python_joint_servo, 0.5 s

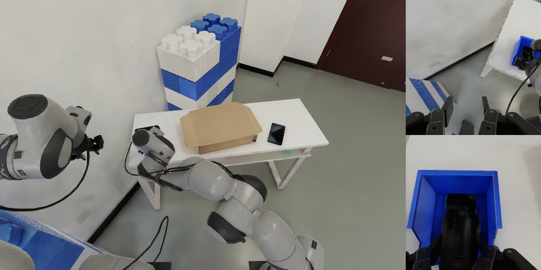R joints 56 40 -10 -75 -15 135 45, 584 288 796, 46 9 -88, 21 -98 1, 54. L joints -10 -47 13 -123 19 94 -28, 350 425 1108, 29 17 -94, 50 -87 0, 43. Camera -54 8 1706, 63 1 -78, -1 -100 -1
right.servo_j([0.976, 0.690, -0.170, -1.311, -0.262, 2.360, 0.792])
right.gripper.move(0.054)
left.servo_j([-0.168, -0.816, 0.229, -2.143, 0.329, 1.645, -0.495])
left.gripper.move(0.043)

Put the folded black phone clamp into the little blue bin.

right.servo_j([0.966, 0.732, -0.165, -1.260, -0.258, 2.357, 0.802])
right.gripper.move(0.015)
left.gripper.move(0.044)
